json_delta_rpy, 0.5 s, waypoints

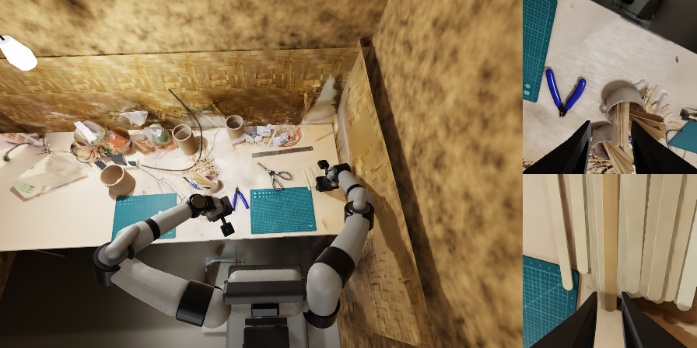R 475 -269 19, 10 28 -96, 19 -95 -25, 20. L 311 175 176, 8 3 -100, -43 90 -1, 34. Camera -12 -2 1251, 42 1 -91, -2 -100 -2

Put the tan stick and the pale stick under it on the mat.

{"right": {"position": {"x": -4.5, "y": -0.6, "z": 3.9}, "rotation": {"roll": -0.2, "pitch": 1.3, "yaw": 0.2}}, "left": {"position": {"x": 0.1, "y": -0.1, "z": 0.0}, "rotation": {"roll": 0.1, "pitch": 0.0, "yaw": 0.2}}}
